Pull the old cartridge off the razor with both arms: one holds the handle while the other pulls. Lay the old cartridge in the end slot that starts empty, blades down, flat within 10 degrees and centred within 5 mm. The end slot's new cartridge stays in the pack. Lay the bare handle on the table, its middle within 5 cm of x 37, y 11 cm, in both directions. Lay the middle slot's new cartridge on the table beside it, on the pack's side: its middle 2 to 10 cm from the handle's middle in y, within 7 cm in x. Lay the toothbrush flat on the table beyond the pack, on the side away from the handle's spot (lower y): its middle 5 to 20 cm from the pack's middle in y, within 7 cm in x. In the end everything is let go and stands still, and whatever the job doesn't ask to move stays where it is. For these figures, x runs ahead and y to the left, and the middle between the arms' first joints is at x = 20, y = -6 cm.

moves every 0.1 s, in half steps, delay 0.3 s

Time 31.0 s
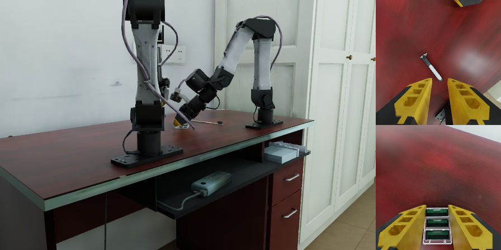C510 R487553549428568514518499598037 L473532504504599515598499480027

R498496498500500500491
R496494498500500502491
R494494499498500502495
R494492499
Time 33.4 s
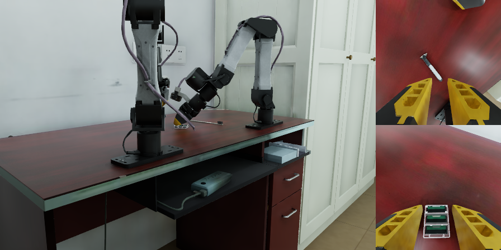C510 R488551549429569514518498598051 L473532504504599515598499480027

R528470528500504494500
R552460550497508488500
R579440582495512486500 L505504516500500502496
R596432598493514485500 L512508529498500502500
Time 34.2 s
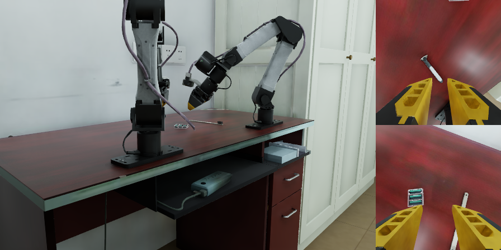C510 R505537565440578520529498596052 L473533506504599513598499480026

R572452568495494486500 L551532610493492511500
R548464546495488490500 L551532610493492511500
R520484518496482496500 L551532604491494511500
R502498504498484498500 L553534602491494511500
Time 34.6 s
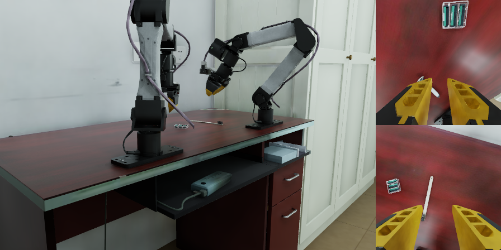C510 R526525584454586523543499590052 L481538524500600507598502479026

R496508494496486498500 L543536581493494509500
R498508494496492496500 L535538561497496508500
R498510496496494496500 L520538528497496506500
R498510498496496496500 L513538511
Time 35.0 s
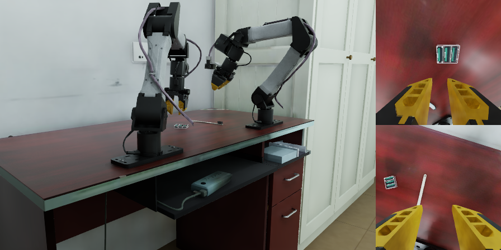C510 R530521589454586521540499592052 L489543543495600502598505480026

R498506500 L510532499
R500504500 L510528497
L509526491
L509526487
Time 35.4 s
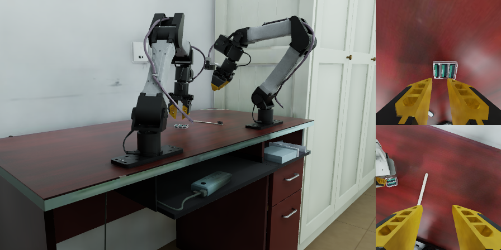C510 R530522588454587518538500593052 L491548549493600500598507481026

L509526485494500502500
L509526485494500502500
L509526483494500502500
L507522483492500503500
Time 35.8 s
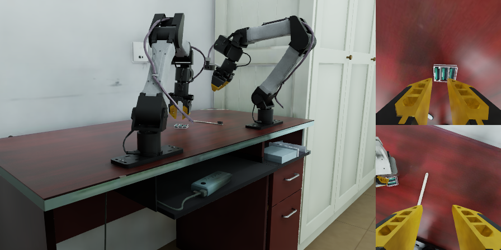C510 R530522588454587518537501593052 L491548550493600502598507482026

L503512490
L500504496
hold
hold
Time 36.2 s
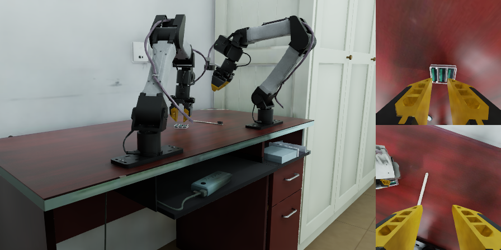C510 R530522588454587518537501593052 L492551549492600500598508482026

hold
L502504498
L502512498498500500500
L501518494494500500500
L501520494494500500500
L502522496494500500500
L502520496494500500500
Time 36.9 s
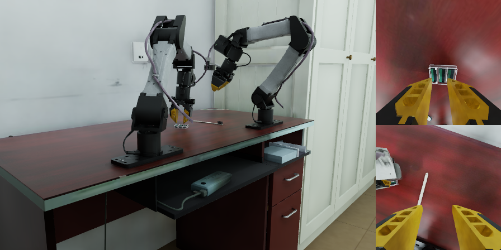C510 R530522588454587518537501593052 L492552548492600499598508482026

L502514498
L502512500
L502512500
L502512500
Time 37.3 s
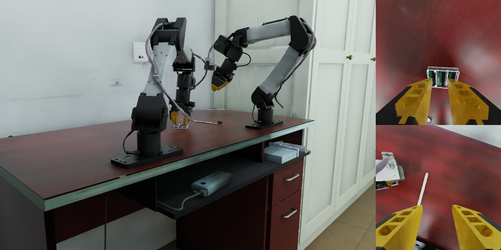C510 R530522588454587518537501593052 L492554548491600496598508482026

L502512500498502500485
L502510500498502500485
L498510500498500502491
L498508500
L498506500
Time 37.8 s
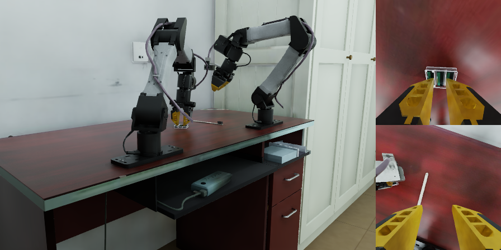C510 R530522588454587518537501593052 L493555547491600496598508481017

L498506500
L498508500499500508500
L500508500501500516500
L498508500504500524500
L498508500504500528500
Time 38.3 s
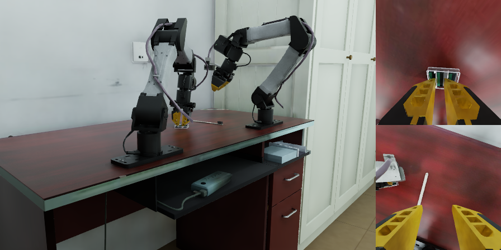C510 R530522588454587518537501593052 L492555547490599496598509481013

L498508498502498520500
L498508498501498512500
L500510500
L498510500
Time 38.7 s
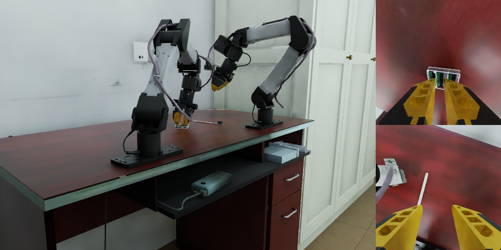C510 R530522588454587518537501593052 L492555547479598498596520481013

L500510498
L500510498
L500510498
L500510498
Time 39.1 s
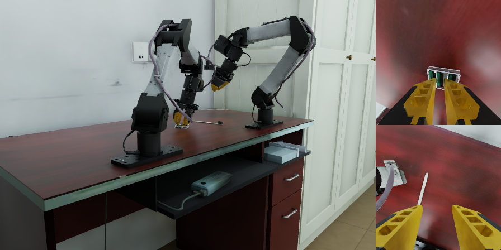C510 R530522588454587518537501593052 L492555547476597499595523481013

L498510498496500500495
L500510498498500500508
L500510500
L498510498
L498510498
L498508498495500488500
L498508498492500475500
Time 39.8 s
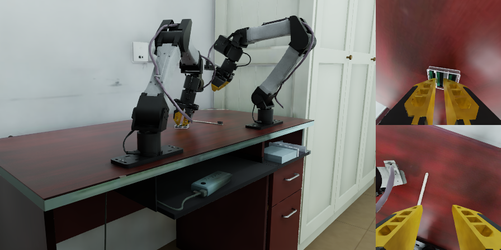C510 R530522588454587518537501593052 L492555547476597499595524481012

L504510498491502463500
L502510496490502453500
L502512496490502449500
L501514494490502447500
L501512494490502449500
L501512494490502449500
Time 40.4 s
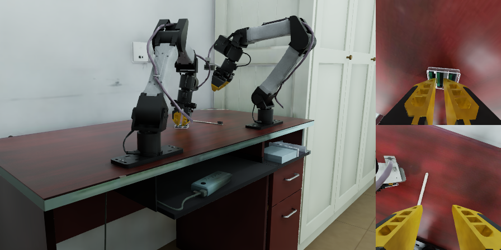C510 R530522588454587518537501593052 L492555547489599495598510481012

L501512494490504451500
L500512494490504451500
L500514496490504453500
L500512498492504452500
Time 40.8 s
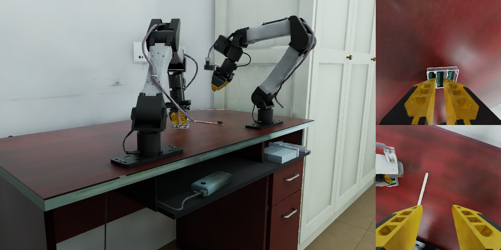C510 R530522588454587518537501593052 L493555548514599492597485483012

L502510498493506458500
L502506500495506464500
L504506500495506468500
L502506500496504470500
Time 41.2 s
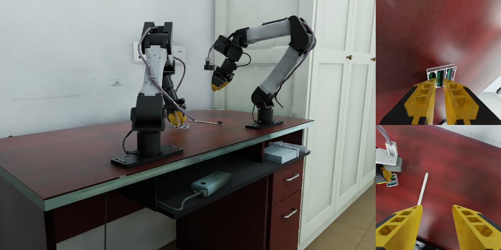C510 R530522588454587518537501593052 L492554548537592488591461485012

L502508500498504470500
L504508500498504470500
L504510498498504470500
L506510498498504470500
